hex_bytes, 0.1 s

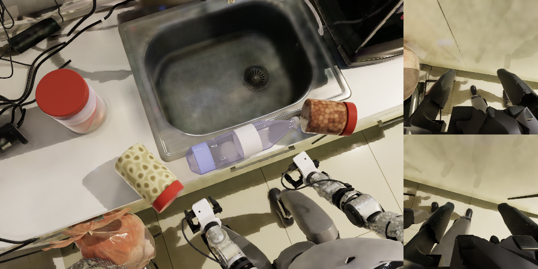R 331 1130 160, -27 85 46, 83 -4 55, 78. L -12 1050 24, -36 71 61, 87 2 49, 78. Camera 841, 0 97 24, 100 0 0

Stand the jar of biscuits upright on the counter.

8008008008008008000158957B473B8118DD7EA000
